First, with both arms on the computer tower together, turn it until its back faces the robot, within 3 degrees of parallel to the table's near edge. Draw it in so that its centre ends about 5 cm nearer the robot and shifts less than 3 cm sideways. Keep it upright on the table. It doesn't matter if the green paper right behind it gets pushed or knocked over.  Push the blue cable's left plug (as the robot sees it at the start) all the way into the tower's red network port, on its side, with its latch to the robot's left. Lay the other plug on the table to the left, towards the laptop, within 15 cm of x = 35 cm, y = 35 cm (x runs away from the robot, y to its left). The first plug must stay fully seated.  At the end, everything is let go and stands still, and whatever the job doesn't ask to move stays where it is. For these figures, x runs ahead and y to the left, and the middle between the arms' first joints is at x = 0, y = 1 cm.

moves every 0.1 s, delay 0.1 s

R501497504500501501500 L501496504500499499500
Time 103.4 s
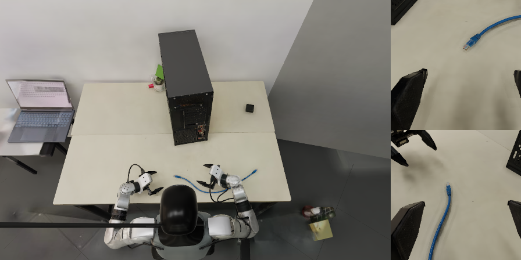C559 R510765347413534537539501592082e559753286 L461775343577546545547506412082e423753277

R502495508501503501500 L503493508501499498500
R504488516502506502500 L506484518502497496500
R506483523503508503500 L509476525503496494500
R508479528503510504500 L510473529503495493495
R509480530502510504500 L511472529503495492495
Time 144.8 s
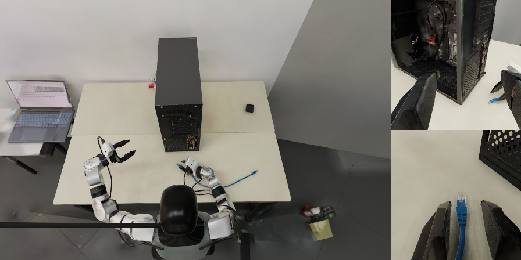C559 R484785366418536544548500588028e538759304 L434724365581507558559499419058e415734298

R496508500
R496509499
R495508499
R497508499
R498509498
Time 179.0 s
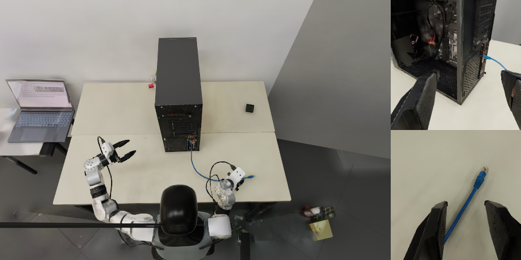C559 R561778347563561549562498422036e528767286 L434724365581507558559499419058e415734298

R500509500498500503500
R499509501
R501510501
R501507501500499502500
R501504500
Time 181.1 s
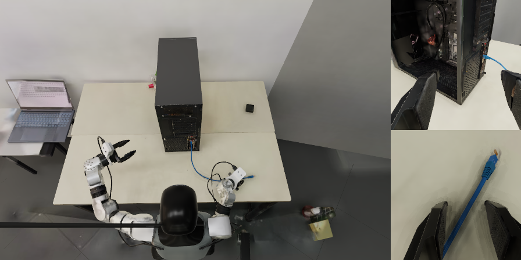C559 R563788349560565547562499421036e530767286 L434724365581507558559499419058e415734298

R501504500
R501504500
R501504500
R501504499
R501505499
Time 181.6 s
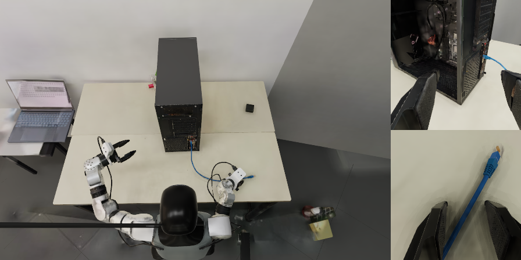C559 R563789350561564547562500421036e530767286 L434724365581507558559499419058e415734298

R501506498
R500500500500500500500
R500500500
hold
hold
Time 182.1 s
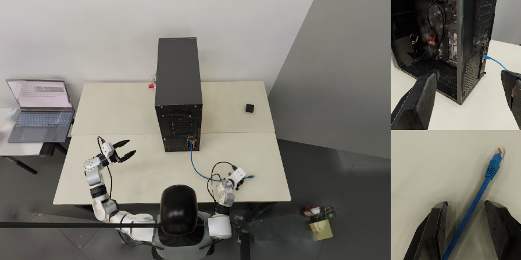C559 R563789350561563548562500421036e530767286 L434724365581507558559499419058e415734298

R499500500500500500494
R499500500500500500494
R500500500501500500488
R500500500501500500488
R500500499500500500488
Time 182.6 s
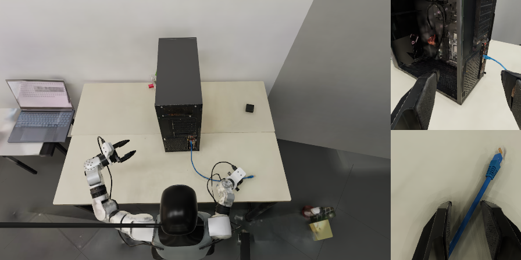C559 R563789350561563548562500421025e530767286 L434724365581507558559499419058e415734298

R500500499500500500488
R500501499500500500489
R500500499500500500491
R500501499500500500494
R500501499500500500495
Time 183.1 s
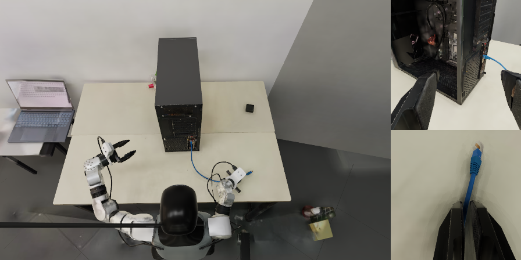C559 R563789350561563548562501421007e530767286 L434724365581507558559499419058e415734298

R500501499500500500495
R500501499500500500495
R500501498
R500501498
R501501498499501500504
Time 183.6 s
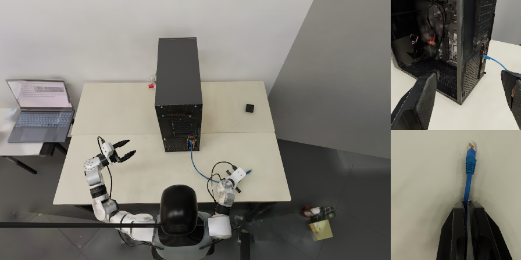C559 R563789350561563548562501421004e530767285 L434724365581507558559499419058e415734298

R501501498
hold
hold
hold
R499499500
R499496500
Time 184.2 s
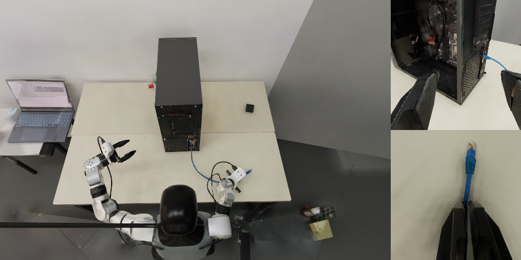C559 R563789350561563548562500421004e530767286 L434724365581507558559499419058e415734298

R500494500
R500492500
R501493501
R500495501
R500497501
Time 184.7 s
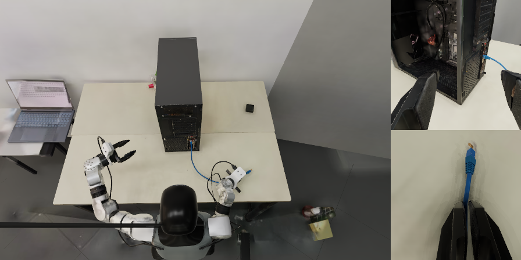C559 R563787350561564547562499421004e529767286 L434724365581507558559499419058e415734298

R501497501
R500498501
R500498501
R500498501
R501498501
R500498501
R500498501
R501498501
R501498501
R501497501
R501498501
R501498501
R500498501
R501498501
R501498501
R501498501
R501498501
R501498501
R501498501
R501498501
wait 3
R498497502502497500500
R495495502502494499500
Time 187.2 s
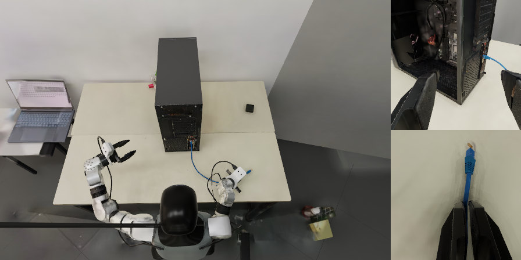C559 R563787350561563548562500421004e530767286 L434724365581507558559499419058e415734298

R490492504504488498500
R486490505505483498500
R481487508506479498500
R479486509506477498500
R478486509507477498500
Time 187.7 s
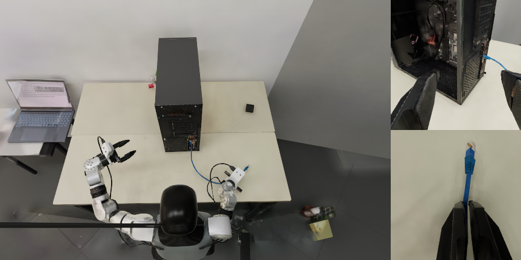C559 R559782352552558563576503435004e534767282 L434724365581507558559499419058e415734298

R479487507507477498500
R479486507507477498500
R479485508507477498500
R480485507507478498500
R480486506507478498500
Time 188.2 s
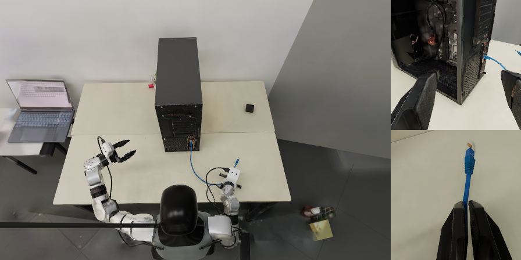C559 R550776355525548584595505469004e542764276 L434724365581507558559499419058e415734298

R481486506507479498500
R482486506507479498500
R484486506507479498500
R485486505507479497500
R485487505507480497500
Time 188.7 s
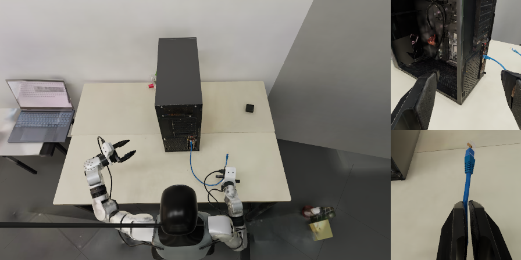C559 R541770358498539592600505500004e549760274 L434724365581507558559499419058e415734298

R485487504507480497500
R480489502505480498500
R476490499504480499500
R470491496503479500500
R467491494502479500500e511492507
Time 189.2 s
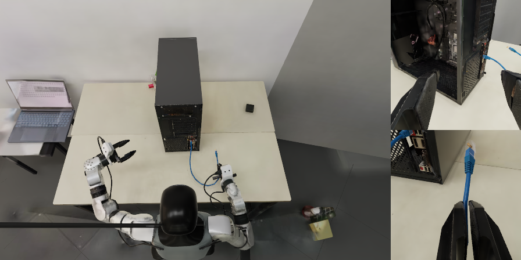C559 R530765358468531589594502533004e555757275 L434724365581507558559499419058e415734298

R465491494502479500500
R462491493501478501500
R461491493502478502500
R462492492501478501500
R462496493500480501500
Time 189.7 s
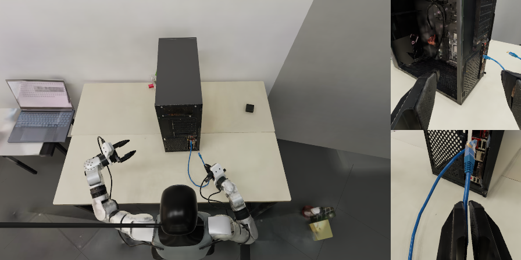C559 R513760355439528574577501563004e558754281 L434724365581507558559499419058e415734298

R462499494500481500500
R474503496498488500500
R475507498498491498500
R472509499498493497500
R469510500498493497500
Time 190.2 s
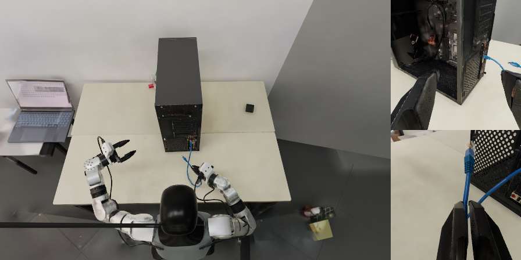C559 R497759352422527556559501581004e556755290 L434724365581507558559499419058e415734298

R468513500497493496500
R466515500497493495500
R466515500498494495500
R465516500498494495500
R465515501498494495500
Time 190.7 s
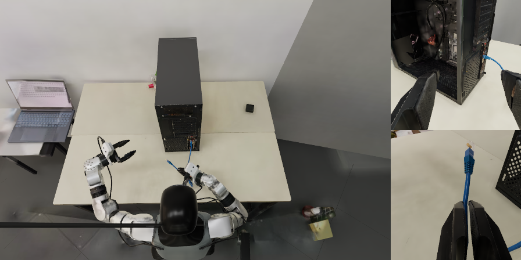C559 R481762350416531544547501588004e549757299 L434724365581507558559499419058e415734298

R465514502498494495500
R466517503497494495500
R466518504497494495500
R467518505498495495500
R467520506499495494500
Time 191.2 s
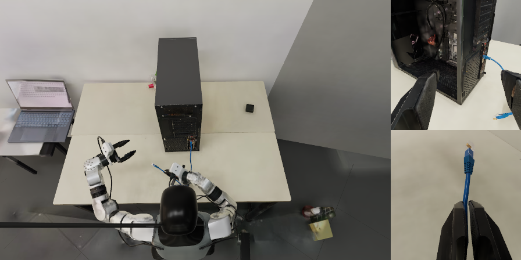C559 R464768349413538533536501593004e538757308 L434724365581507558559499419058e415734298

R468522508499495493500
R469523509498496493500
R471524509498497493500
R474523509499497494500
R478520509499498495500
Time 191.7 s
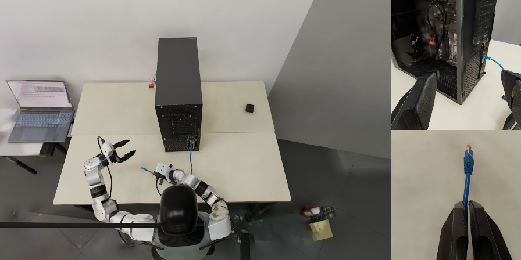C559 R448778351415547523527501596004e524754314 L434724365581507558559499419058e415734298

R483516508500498496500
R486513506500499497500
R490511506500499497500
R491509505
R493507504
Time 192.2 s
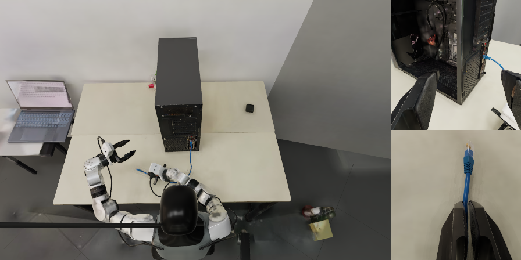C559 R443785352417552521525501597004e516751315 L434724365581507558559499419058e415734298

R493505503501499499500
R494503503
R495504503
R497505502
R497503502
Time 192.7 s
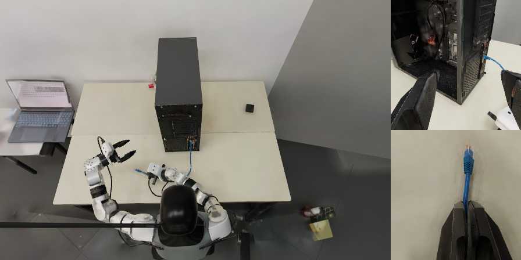C559 R441787353417552520524501597004e512750316 L434724365581507558559499419058e415734298

R498501501
hold
hold
hold
R500501501500500499521
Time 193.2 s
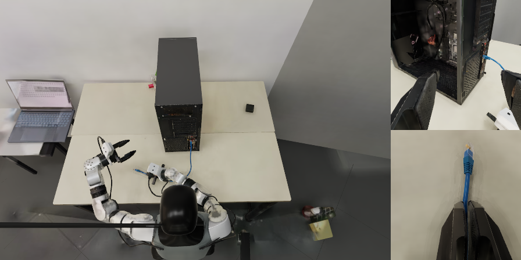C559 R440787353417552520524500597004e512750315 L434724365581507558559499419058e415734298

R500501501499500499521
R500498501500500500524
R499494501500500501512
R503484500501500501507
R507475499
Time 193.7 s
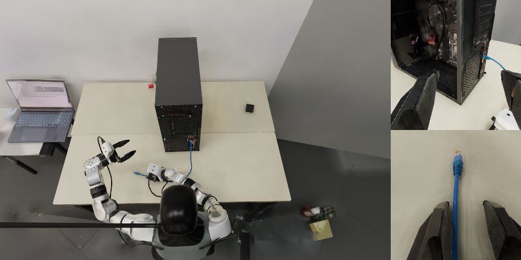C559 R441788353418553520523500597033e512750316 L434724365581507558559499419058e415734298

R514462496
R517453493
R515457492
R511465493
R505479497
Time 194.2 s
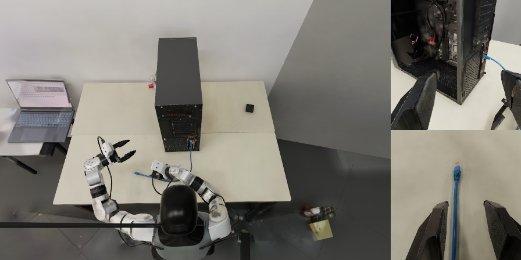C559 R448773351418554520523499597034e521750318 L434724365581507558559499419058e415734298

R503488500
R500493502
R499494503
R500495503
R500495503
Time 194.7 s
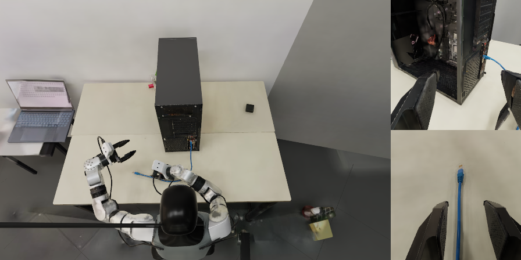C559 R449772350418554519523500597034e523750318 L434724365581507558559499419058e415734298

R499495503
R499495503
R499495503
R500495503
R499495503
R499496502
R499496502
R499496502
R500496502
R500496502
R499496502
R499496502
R499497502
R500497502
R500496502
R499496502
R499496502
R499496502
R499496502
R499496502
R499497501
hold
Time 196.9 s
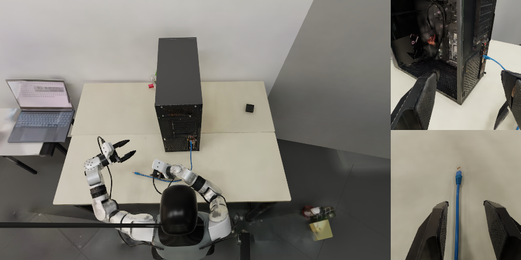C559 R449771351418553520524500597034e523750318 L434724365581507558559499419058e415734298

hold
hold
hold
hold
hold
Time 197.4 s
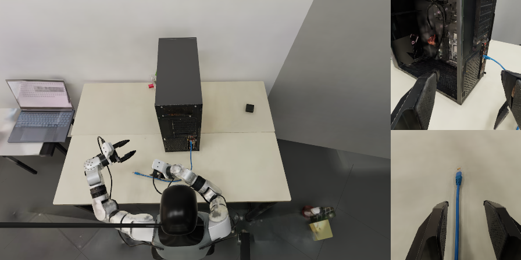C559 R449771351417553520524500597034e523750318 L434724365581507558559499419058e415734298

hold
hold
